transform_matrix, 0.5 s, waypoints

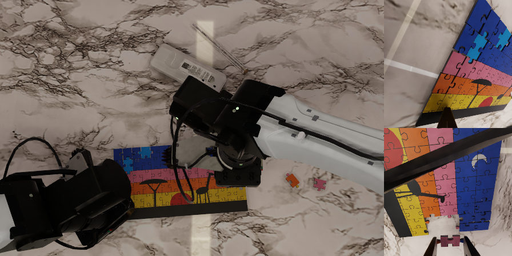R 211 -84 40, 2 -3 -100, 100 1 2, 28. L 144 87 17, 20 -44 -88, 52 -71 47, 0. Camera -2 -4 859, 32 -1 -95, 2 -100 2
right matrix: -0.006 1.000 0.019 0.211 1.000 0.006 -0.029 -0.084 -0.029 0.019 -0.999 0.040; gripper: 0.028
left matrix: 0.829 0.523 0.199 0.144 0.553 -0.710 -0.436 0.087 -0.087 0.471 -0.878 0.017; gripper: 0.000

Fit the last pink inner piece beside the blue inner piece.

right matrix: -0.089 0.996 0.025 0.213 0.996 0.089 0.007 -0.079 0.005 0.025 -1.000 0.025; gripper: 0.026
left matrix: 0.827 0.531 0.183 0.141 0.556 -0.725 -0.406 0.094 -0.083 0.438 -0.895 0.011
